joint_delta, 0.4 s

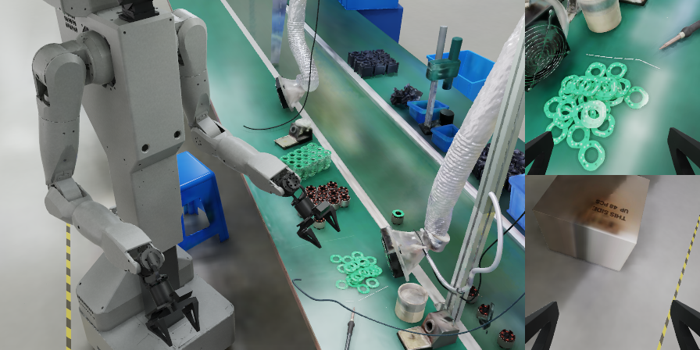R joints 5 -10 1 98 1 -40 0, 602 -288 154, 80 -9 -60, 3 -98 18, 89. L joints -7 9 0 -97 -1 39 0, 590 296 135, 78 10 -62, -2 -98 -18, 89. Torso joints -170. Base. Camera 1446 -799 1317, -60 57 -56, 69 73 0

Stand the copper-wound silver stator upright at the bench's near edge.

B508500492
